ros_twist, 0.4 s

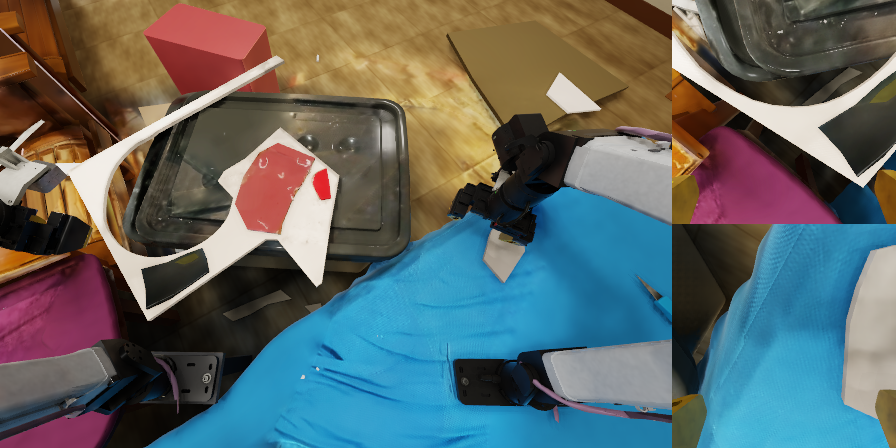R 281 -293 59, 4 -4 -100, -45 -89 1, 88. L 228 468 146, 24 -7 -97, -23 -97 2, 90. Camera 53 -1 574, 40 1 -91, 1 -100 0

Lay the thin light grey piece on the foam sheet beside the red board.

right_twist: {linear: {x: -0.035, y: -0.078, z: -0.001}, angular: {x: 0.02, y: 0.05, z: -0.14}}
right_gripper: {position: 0.088}
left_twist: {linear: {x: 0.000, y: 0.000, z: 0.000}, angular: {x: 0.00, y: 0.00, z: 0.00}}
left_gripper: {position: 0.090}
